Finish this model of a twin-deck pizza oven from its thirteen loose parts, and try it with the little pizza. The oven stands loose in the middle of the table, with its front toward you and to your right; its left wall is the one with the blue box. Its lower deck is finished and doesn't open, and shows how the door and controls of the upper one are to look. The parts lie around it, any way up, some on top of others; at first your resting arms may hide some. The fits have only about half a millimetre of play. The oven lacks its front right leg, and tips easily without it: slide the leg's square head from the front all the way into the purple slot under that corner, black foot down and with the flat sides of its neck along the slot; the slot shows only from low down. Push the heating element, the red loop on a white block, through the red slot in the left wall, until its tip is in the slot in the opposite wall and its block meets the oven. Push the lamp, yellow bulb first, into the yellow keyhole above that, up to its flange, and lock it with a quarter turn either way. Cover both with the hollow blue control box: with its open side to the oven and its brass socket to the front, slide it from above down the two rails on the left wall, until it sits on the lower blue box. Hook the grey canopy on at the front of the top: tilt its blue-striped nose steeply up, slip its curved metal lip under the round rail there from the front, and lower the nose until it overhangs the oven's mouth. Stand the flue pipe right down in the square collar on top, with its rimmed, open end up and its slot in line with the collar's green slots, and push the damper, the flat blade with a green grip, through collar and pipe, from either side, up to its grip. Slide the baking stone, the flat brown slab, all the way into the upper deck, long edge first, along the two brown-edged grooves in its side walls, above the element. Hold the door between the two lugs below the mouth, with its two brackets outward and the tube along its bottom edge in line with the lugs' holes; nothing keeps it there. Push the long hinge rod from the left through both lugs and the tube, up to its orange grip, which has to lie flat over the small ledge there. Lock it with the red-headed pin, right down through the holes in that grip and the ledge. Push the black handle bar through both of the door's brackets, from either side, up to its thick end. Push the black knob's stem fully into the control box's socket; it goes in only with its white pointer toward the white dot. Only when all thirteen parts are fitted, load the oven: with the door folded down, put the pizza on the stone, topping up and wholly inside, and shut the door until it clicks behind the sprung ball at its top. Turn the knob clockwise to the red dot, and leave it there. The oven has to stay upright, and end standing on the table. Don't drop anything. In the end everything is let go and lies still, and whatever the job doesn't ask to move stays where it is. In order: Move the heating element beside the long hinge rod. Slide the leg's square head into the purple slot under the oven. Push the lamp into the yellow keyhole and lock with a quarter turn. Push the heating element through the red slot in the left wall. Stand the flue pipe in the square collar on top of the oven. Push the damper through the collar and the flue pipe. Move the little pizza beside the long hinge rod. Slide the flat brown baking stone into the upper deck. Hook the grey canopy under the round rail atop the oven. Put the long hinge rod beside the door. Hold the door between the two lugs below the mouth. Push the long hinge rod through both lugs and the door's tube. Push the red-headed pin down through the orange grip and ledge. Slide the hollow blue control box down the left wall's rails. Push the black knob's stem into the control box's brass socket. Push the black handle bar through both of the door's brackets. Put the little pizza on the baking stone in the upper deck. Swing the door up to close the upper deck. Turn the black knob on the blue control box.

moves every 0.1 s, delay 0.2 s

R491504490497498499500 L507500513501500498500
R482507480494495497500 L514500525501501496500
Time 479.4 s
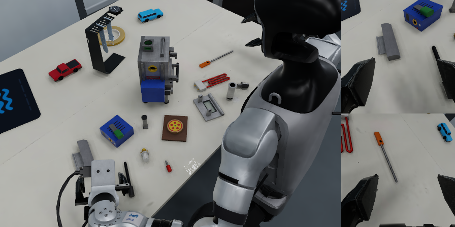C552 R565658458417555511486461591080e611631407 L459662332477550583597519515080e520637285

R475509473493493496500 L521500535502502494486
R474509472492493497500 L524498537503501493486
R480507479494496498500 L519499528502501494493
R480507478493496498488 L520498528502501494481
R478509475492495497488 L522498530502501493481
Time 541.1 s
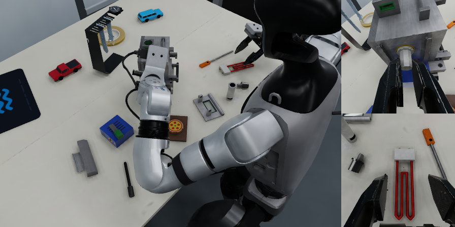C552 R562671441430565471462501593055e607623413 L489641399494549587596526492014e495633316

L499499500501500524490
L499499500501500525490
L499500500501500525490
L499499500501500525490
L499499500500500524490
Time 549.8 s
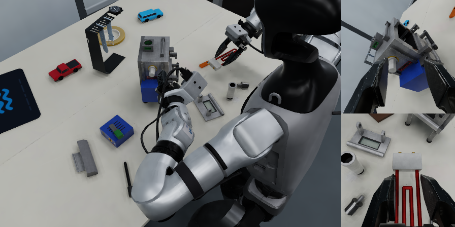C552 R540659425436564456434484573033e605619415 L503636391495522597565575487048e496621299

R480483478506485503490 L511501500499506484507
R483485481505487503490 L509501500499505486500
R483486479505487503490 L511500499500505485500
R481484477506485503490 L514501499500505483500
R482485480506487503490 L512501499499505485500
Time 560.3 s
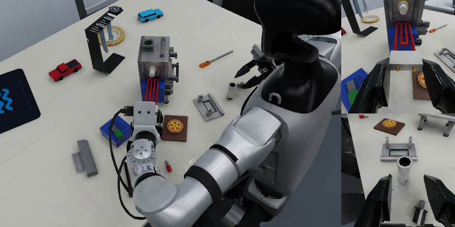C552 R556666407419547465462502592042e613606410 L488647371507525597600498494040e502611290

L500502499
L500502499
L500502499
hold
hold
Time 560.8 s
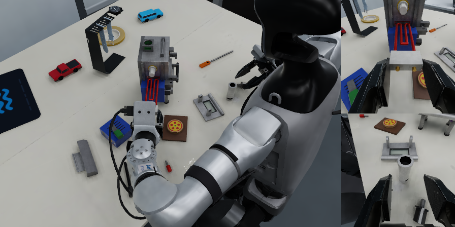C552 R556666407419547465461502592042e614606410 L488647371507525597600498494040e502611290

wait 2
L499500501
L499500503
L499500504
L499499505
L499499505
L499499504
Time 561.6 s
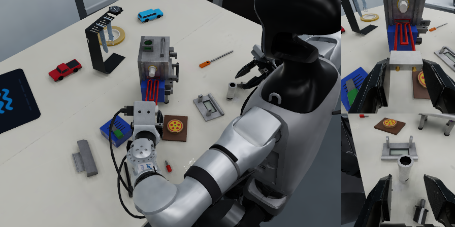C552 R556666407419547465461502592042e614606410 L488648371507526596600498494040e502611290

L499498503
L499498503
L500498503
L500498503
L500498502
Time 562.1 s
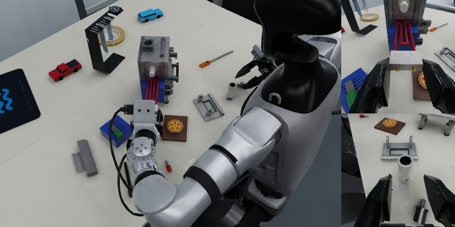C552 R556666407419547465461502592042e614606410 L488648372507526596600497494040e502612290

L500498503
L500498503
L501498504
L500498504
L500500500
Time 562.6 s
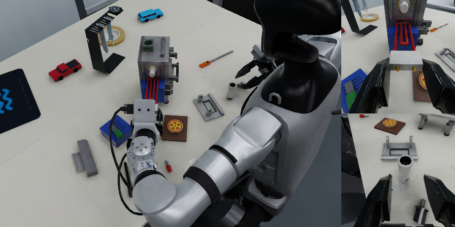C552 R556666407419547465461502592042e614606410 L488648372507526596600498494040e502612290

L500500500
L500499499
hold
hold
hold
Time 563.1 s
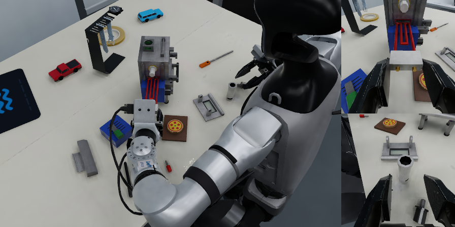C552 R556666407419547465461502592042e614606410 L488648372507526596600498494040e502612290

hold
L500499498
L500501496
L500500496
L499498498
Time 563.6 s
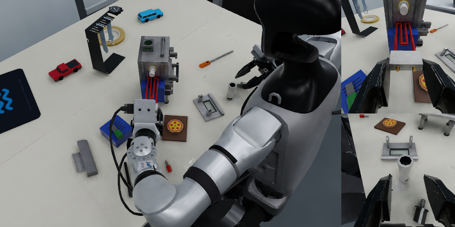C552 R556666407419547465461502592042e614606410 L488648372506525597600498494040e502612290

hold
hold
hold
hold
hold
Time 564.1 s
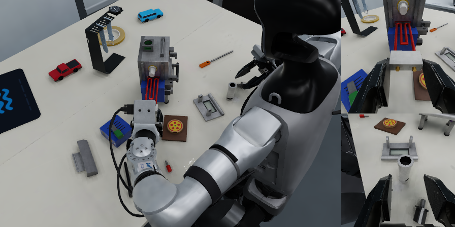C552 R556666407419547465461502592042e614606410 L488647372507526596600499493040e502611290

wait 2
L500501500
L501502501
L501502501
hold
L500501502
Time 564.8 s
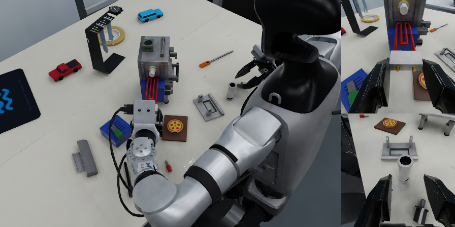C552 R556666407419547465461502592042e614606410 L488648372507526596600498494040e502611290

L500500502
L500500502
hold
hold
L500500502
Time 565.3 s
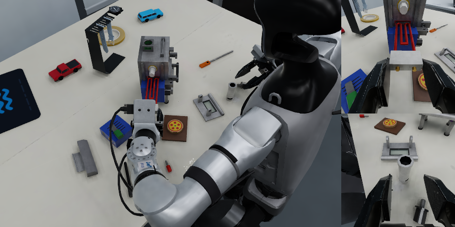C552 R556666407419547465461502592042e614606410 L488648372507526596600498494040e502612290

L501500502
hold
L500500501
L500500502
L500500503
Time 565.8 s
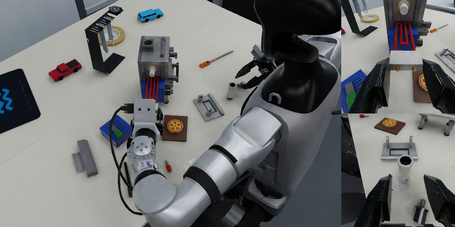C552 R556666407419547465461502592042e614606410 L488648373506526596600498494040e502612290

L500500504
L500500506
L500500508
L501500508
L501500508
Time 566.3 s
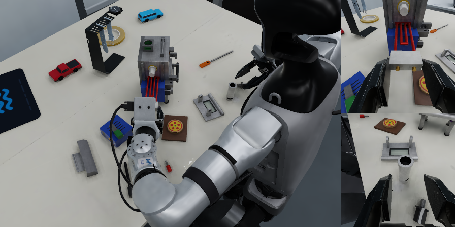C552 R556666407419547465461502592042e614606410 L488648375507526596600498494040e501613291

L501500507
L501500508
L501500508
L501500507
L501500507
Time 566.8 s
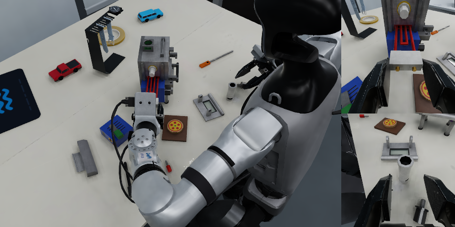C552 R556666407419547465461502592042e614606410 L488648378507526596600498494040e500616292

L501500508
L501500507
L501500507
L500500508
L500500508
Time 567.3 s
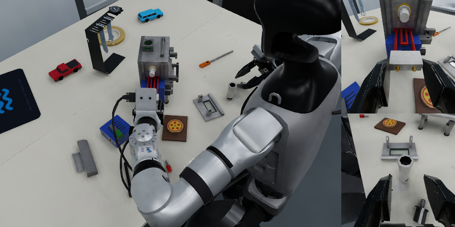C552 R556666407419547465461502592042e614606410 L488648381506526596600498494040e499618294

L500500507
L501500507
L501500507
L501500508
L500500508
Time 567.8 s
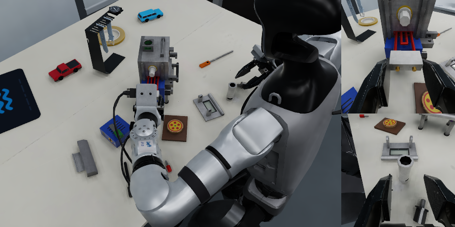C552 R556666407419547465461502592042e614606410 L488648384506526596600498494040e498620296

L500500507
L501500508
L501500508
L501500508
L501500507
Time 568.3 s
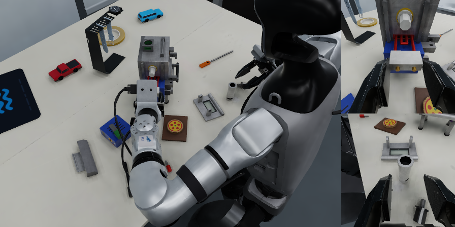C552 R556666407419547465461502592042e614606410 L488648388506526596600498494040e498622298

L501500508
L501500508
L501500508
L501500508
L501500508
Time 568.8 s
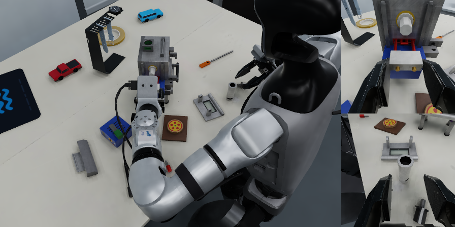C552 R556666407419547465461502592042e614606410 L488648391506526596600498494040e497624300

L501500508
L501500508
L501500508
L501500508
L501500507
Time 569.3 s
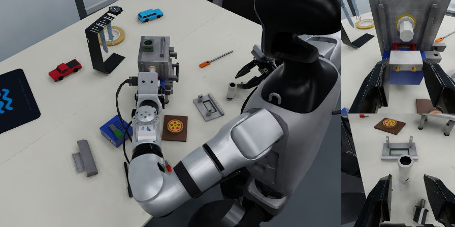C552 R556666407419547465461502592042e614606410 L488648394506526596600498494040e496625303

L501500506
L501499506
L501500506
L501499505
L501500505
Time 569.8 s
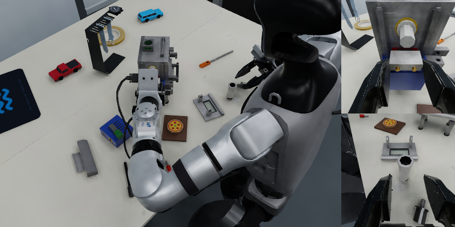C552 R556666407419547465461502592042e614606410 L488648397506526596600498494040e495626305

L501499505
L501499504
L501500503
L501500503
L501500503
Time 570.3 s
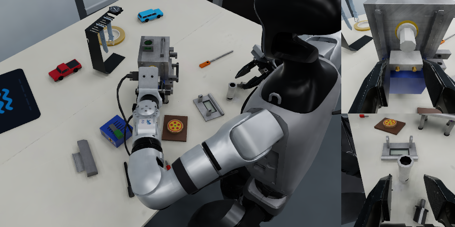C552 R556666407419547465461502592042e614606410 L488648398506526596600498494040e495627306

L501500503
L500500500
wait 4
R494505497
R489510495
R486514493500501500500
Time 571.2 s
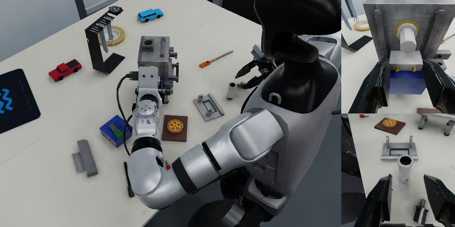C552 R556666407419547465461502592042e614607410 L488648398507526596600498494040e495627306

R486515493
R487513494
R489512495
R492509496
R493506497
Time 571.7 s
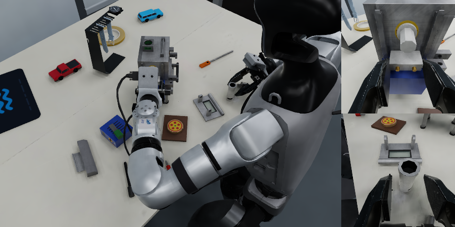C552 R550672404418546465462502592042e614613410 L488648398507526596600498493040e495627306

R496503499
R497501499
R498500499500500500491
R498500499500500500491
R498499499500500500495
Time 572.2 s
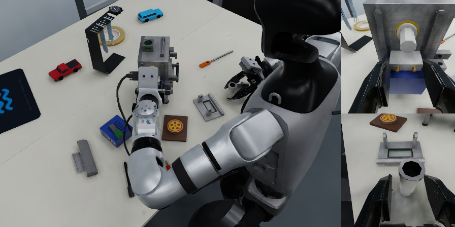C552 R549674403419547465462503592038e614616410 L488648398507526596600498493040e495627306

R497499499
R498499500
hold
R500499500500500500466
R500500500500500500466
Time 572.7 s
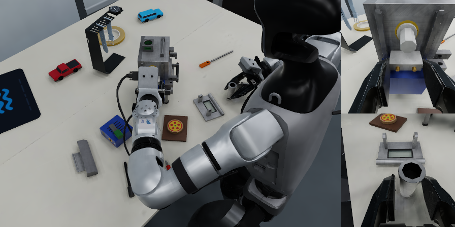C552 R548674403419547465462503592034e614616410 L488648398507526596600498493040e495627306

R500500500500500500479
R500500500501500500479
R500500500500500500479
R500497500
R500494500
R500485500
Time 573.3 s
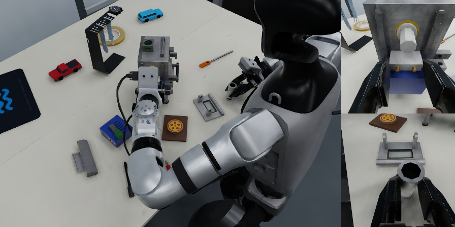C552 R548674403419547465462502592022e613615410 L488648398507526596600498493040e495627306

R499478500
R498482500
R495489500
R496496501
R498498501
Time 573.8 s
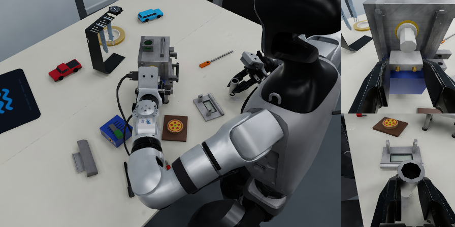C552 R549668403420548465461503592022e613609411 L488648398507526596600498493040e495627306

R498498501
R498498501
R499498501
hold
hold
hold
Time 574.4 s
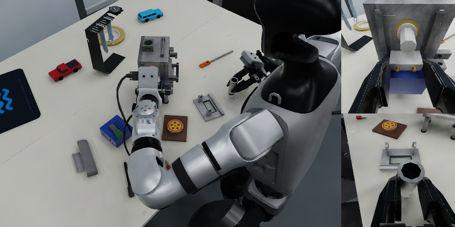C552 R548668403419547465462503592022e613609411 L488648398507526596600498493040e495627306

hold
L500500500500499500514
L500500500500499500512
L501500500500500500509
hold
hold
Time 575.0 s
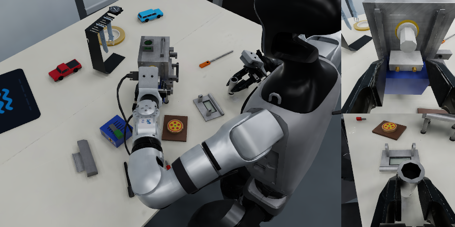C552 R548667403419547465462503592022e613609411 L488648398506526596600498494050e495627306

hold
R489491504 L499499498
R477482508 L499499495
R480485506 L500499496
R481484504 L500498493
R479479505 L500497491
R477476505 L500497490
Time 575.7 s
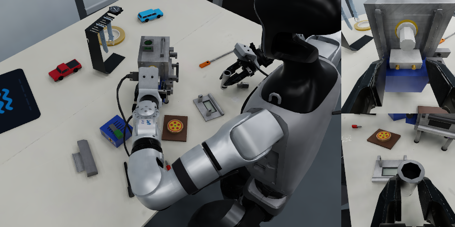C552 R542662406419547466463502593022e611607412 L488647397506527596600499494050e495626305

R478475503 L501496490
R477473502 L500496488
R474469502 L500495486
R484480501 L500496491
R485480501 L497500492499497498500
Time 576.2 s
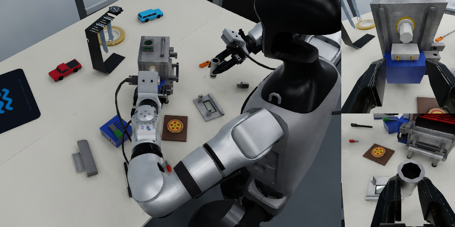C552 R530650408419547466462502593022e608605414 L488646391506527596600500494050e496623301

R481474501 L494504490497493497500
R475466501501501501490 L492507486496491497500
R476468500 L490509483495489496500
R477469500 L488510482494488496500
R480472502 L489508484494488497500
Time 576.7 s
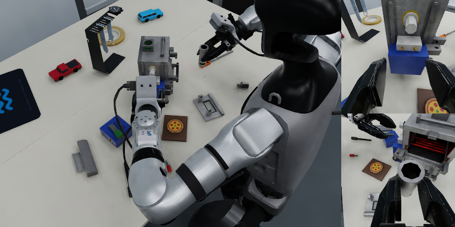C552 R521638407419547466462502592022e603605417 L486648386499531595600498502050e497620297

R480473504 L488509482493487497500
R477471504 L486512477492485496500
R480475503 L487512479493487496500
R479479505499503498490 L487511480493487496494
R475476505499503498490 L486511480493486496494
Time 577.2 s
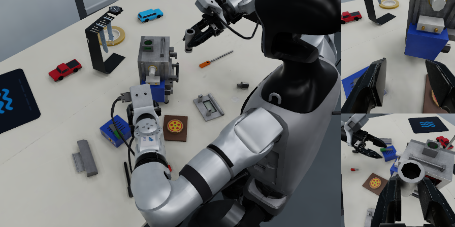C552 R511625406419547465461501592022e592606421 L480652378482542589598496522050e499615293

R474474504 L487512479493486496500
R471480507 L488513479493487496500
R466485509 L487513478493486497500
R463486510 L486513478493486497500
R476490510 L491509484495491497500
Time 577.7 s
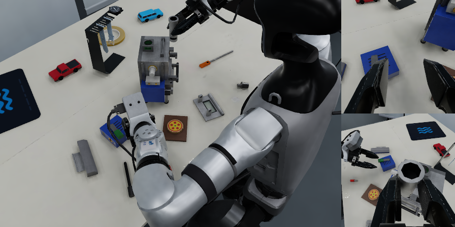C552 R499616406419548465462503592022e578604422 L474656369467550580592496540045e500611292

R481499511 L492509485495492497500
R482504510 L492510484494491497500
R480503508 L492511484494491497500
R482499507502500503490 L494511485494492497500
R485497505502500503490 L494510486495493498500
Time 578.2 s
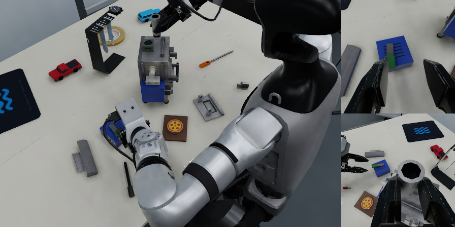C552 R490619409420550466464505593022e568603421 L470658364459556572586496552045e501609291

R487495504502500503490 L495509487496494498500
R489494503502500503490 L496508489496495498500
R493495501502499503490 L497507491497496498500
R495497499502499502490 L498506493498498499500
R497497498502499502490 L499505495
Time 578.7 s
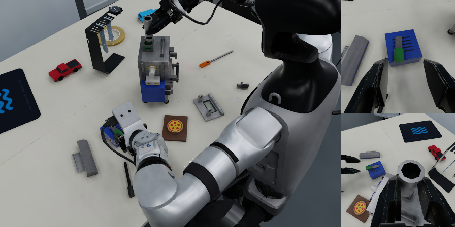C552 R485621412419549467465504593022e565604420 L468660361455559567582497557045e501609291

R497498498 L499505495
R497497498502499502490 L498505494
R496494498502499503490 L499505495
R497492498502499503490 L498503496
R497492498 L498502497
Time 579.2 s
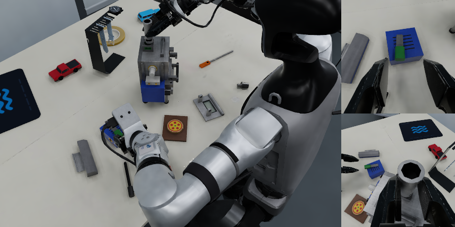C552 R485623412419549467464505593022e565605420 L468661360455560567582497558045e501609291

R497492498 L499502498
R497492499
R497492499
R498493499
R499496499
